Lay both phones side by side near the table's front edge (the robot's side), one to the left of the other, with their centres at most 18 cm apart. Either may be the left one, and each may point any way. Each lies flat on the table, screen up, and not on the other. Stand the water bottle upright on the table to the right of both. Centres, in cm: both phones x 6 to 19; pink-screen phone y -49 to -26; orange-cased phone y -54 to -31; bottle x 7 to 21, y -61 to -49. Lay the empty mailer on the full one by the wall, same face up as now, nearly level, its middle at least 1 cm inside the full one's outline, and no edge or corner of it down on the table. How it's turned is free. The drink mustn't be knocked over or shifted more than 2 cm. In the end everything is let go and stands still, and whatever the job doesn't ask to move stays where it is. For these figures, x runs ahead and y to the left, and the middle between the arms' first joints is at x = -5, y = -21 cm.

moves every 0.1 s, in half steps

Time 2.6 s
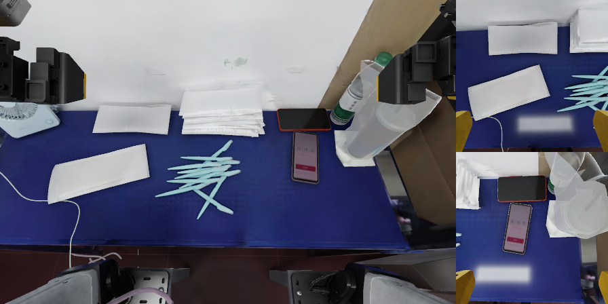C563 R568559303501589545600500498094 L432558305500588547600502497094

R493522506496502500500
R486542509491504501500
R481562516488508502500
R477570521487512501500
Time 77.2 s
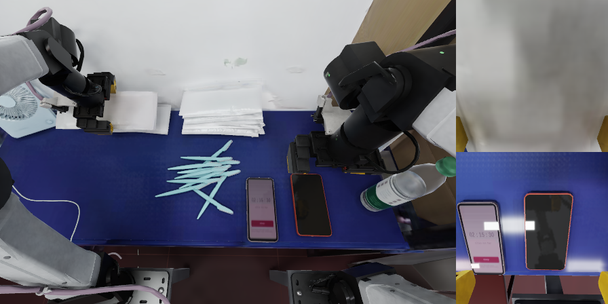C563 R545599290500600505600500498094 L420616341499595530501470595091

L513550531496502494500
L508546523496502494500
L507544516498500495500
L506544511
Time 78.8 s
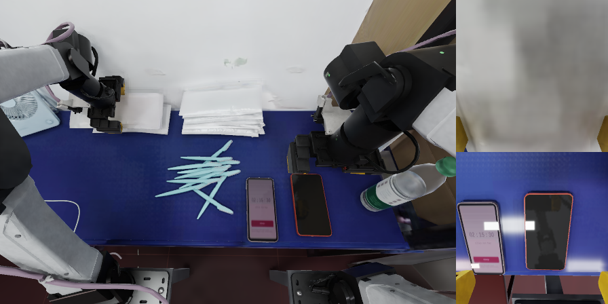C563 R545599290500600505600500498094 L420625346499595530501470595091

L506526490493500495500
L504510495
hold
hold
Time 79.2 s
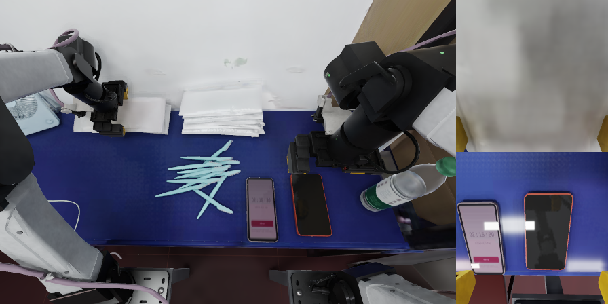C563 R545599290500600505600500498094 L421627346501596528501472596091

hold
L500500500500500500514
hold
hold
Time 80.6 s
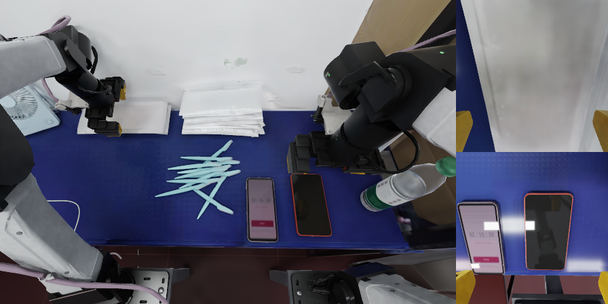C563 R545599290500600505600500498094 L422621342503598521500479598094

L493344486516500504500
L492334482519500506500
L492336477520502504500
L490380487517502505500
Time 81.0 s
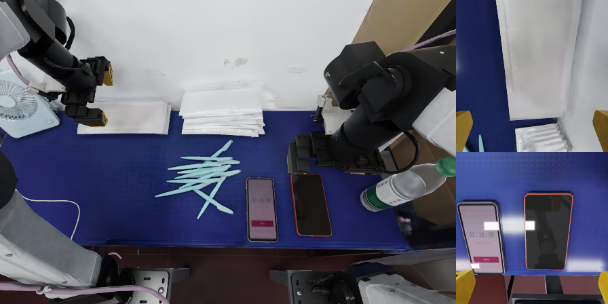C563 R545599290500600505600500498094 L423601337503597523500477597094

L487422499516502504500
L490454504512502503500
L491464501509502504500
L490464503509500504500
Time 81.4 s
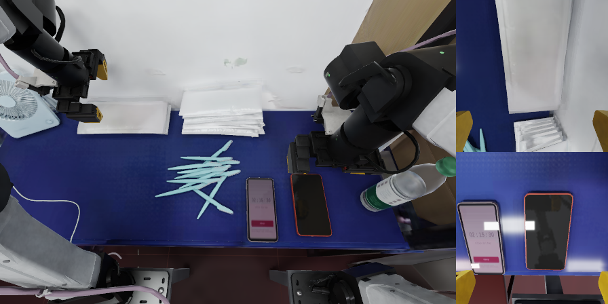C563 R545599290500600505600500498094 L422598337502597525500475597094

L488464502509500504500
L490464503509500504500
L493470501507500503500
L497482501
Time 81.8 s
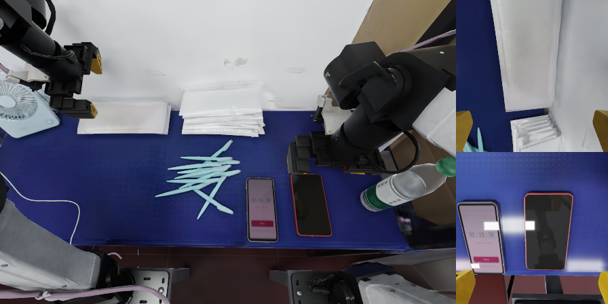C563 R545599290500600505600500498094 L421593337501596528501472596094

L498496499
hold
L500504500
L500504500
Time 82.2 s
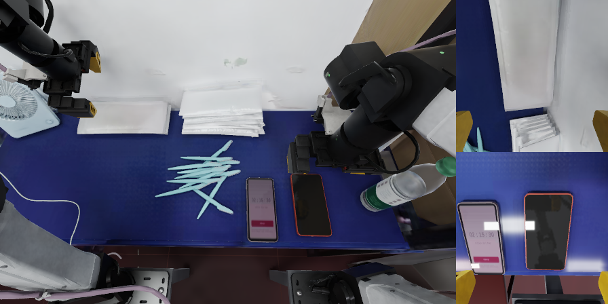C563 R545599290500600505600500498094 L421593337501596529501471596094

L500504500
hold
hold
hold
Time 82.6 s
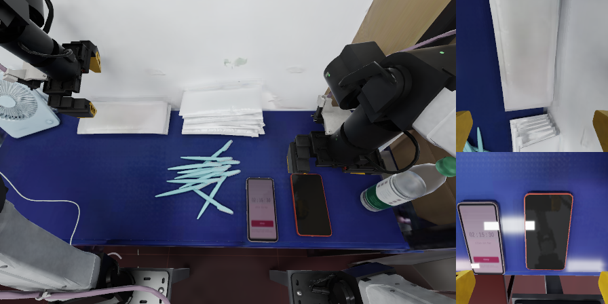C563 R545599290500600505600500498094 L421593337501596529501471596094

hold
hold
hold
hold
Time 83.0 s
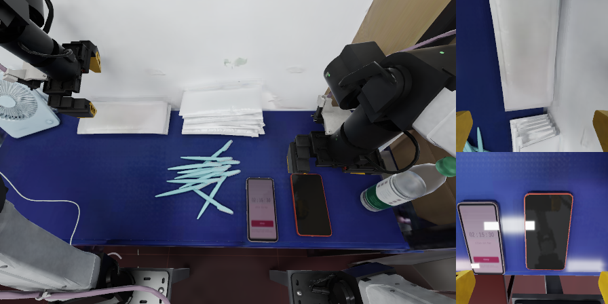C563 R545599290500600505600500498094 L421593337501596529501471596094

done
